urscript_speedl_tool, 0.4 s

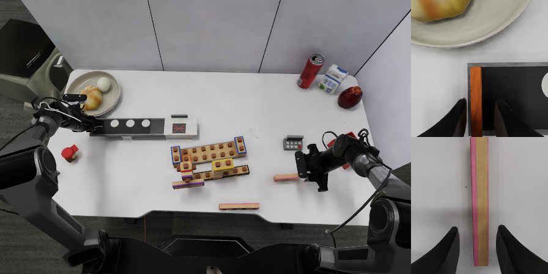R 312 799 234, -17 98 -1, -6 0 100, 29. L -413 796 411, 1 95 32, 100 -1 -2, 22. Camera 859, -1 91 42, 100 1 0

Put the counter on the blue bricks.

speedl(in_tool([0.000, 0.000, 0.000, 0.00, 0.00, 0.00]), a=5) # right
rq_move(178) # right
speedl(in_tool([-0.004, 0.000, -0.015, 0.00, -0.01, 0.01]), a=5) # left
rq_move(197) # left
